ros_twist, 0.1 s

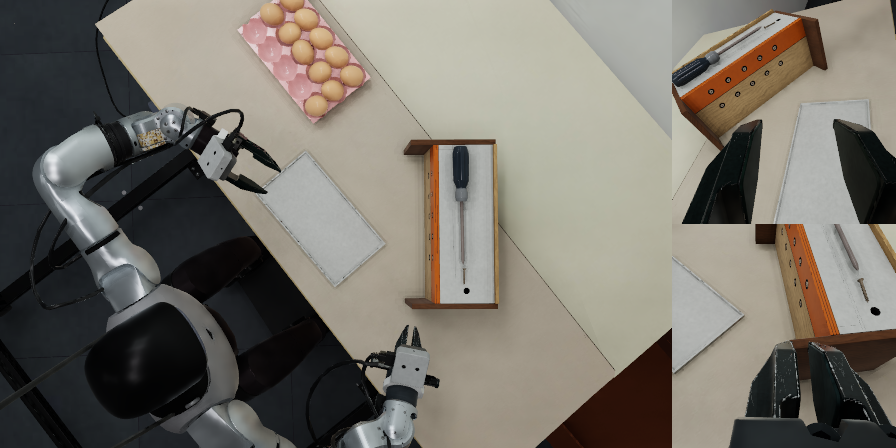R 311 -188 185, 61 56 -56, 71 -71 7, 9. L 259 152 206, 41 -87 -26, -89 -32 -32, 40. Camera 288 -3 1221, 2 3 -100, 83 -56 0

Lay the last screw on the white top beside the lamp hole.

right_twist: {linear: {x: -0.027, y: -0.007, z: 0.006}, angular: {x: 0.14, y: 0.00, z: 0.03}}
right_gripper: {position: 0.008}
left_twist: {linear: {x: 0.000, y: 0.000, z: 0.000}, angular: {x: 0.00, y: 0.00, z: 0.00}}
left_gripper: {position: 0.041}
